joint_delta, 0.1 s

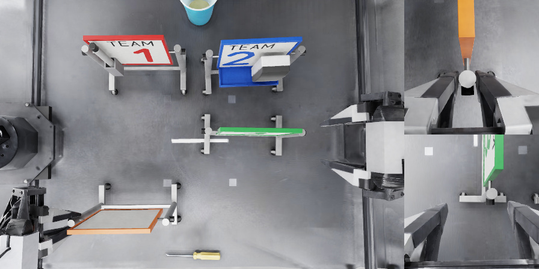R joints 6 -46 42 -7 60 7, -4 -220 251, 2 56 -83, 100 2 3, 56. L joints -58 -30 49 35 56 -73, -156 243 173, 0 -57 -82, -100 0 0, 14. Camera -7 -9 722, 4 0 -100, 0 -100 0

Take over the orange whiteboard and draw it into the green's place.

R445485548536463451501 L453484511508529462486
